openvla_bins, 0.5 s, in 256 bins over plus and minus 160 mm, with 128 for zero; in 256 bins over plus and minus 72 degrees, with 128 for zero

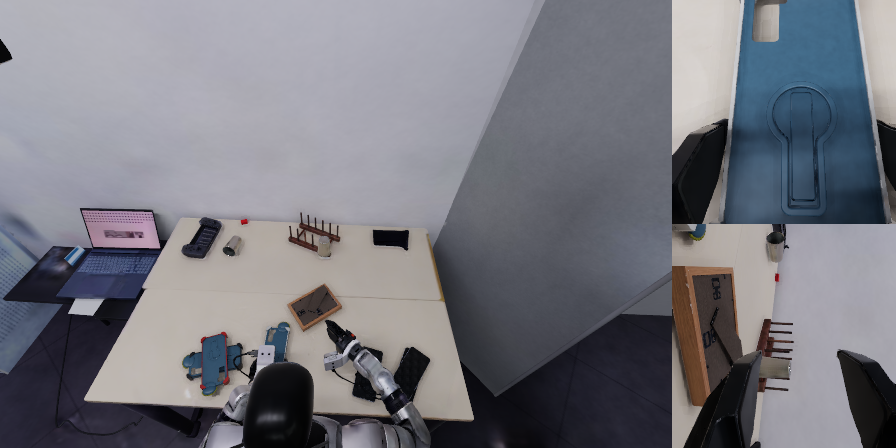R -23 327 926, -69 -43 59, -7 -77 -63, 45. L -213 456 978, 0 -6 100, 100 4 0, 82. Camera 1036, 2 -70 -71

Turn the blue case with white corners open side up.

128 128 128 128 128 128 139 128 126 125 128 128 128 201
